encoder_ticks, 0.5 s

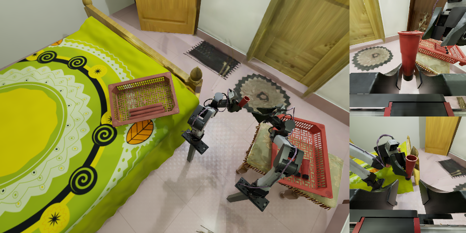R joints 21 109 63 65 -66 29, 359 64 255, 2 99 13, 98 0 -19, 61. L joints 10 76 25 54 52 -11, 350 173 203, 74 -67 3, -66 -73 16, 34. Camera -429 23 1220, 34 35 -87, 72 -70 0
2289,3283,2764,2786,1293,2376,61,2166,2910,2328,2661,2641,1921,34

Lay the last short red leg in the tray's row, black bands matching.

2291,3278,2768,2794,1303,2382,62,2087,2932,2328,2756,2595,1961,0
